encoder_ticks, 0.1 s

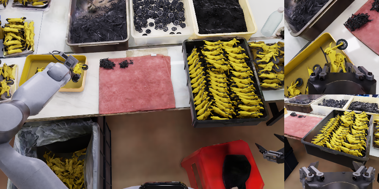R joints -132 50 108 122 50 -35 -55, 295 -447 207, 74 31 -59, 39 -92 0, 90. L joints 127 48 -61 -72 -90 26 7, 706 380 92, 55 1 -83, -53 -76 -36, 38. Camera 21 28 1145, 46 1 -89, -2 -100 -2
551,2619,3281,3436,2616,1653,1420,90,3490,2592,1349,1227,1026,2347,2122,38

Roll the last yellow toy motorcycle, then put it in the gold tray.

551,2619,3281,3436,2616,1653,1420,90,3543,2623,1348,1342,997,2362,2195,0
